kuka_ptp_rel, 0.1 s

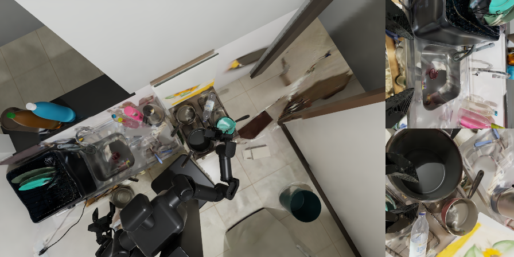R joints 50 -20 -67 -118 7 16 84, 132 -575 154, 42 17 -89, 58 -81 11, 45. L joints 56 8 48 -160 26 47 -34, 274 330 211, 78 -23 -58, -29 -96 -1, 95. Camera 136 -428 1480, 7 -6 -100, -68 -73 0

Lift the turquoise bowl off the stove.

R: PTP_REL {A1 2.03, A2 0.16, A3 -1.03, A4 4.32, A5 -0.18, A6 -6.43, A7 -1.48}
R: GRIP(44.6)
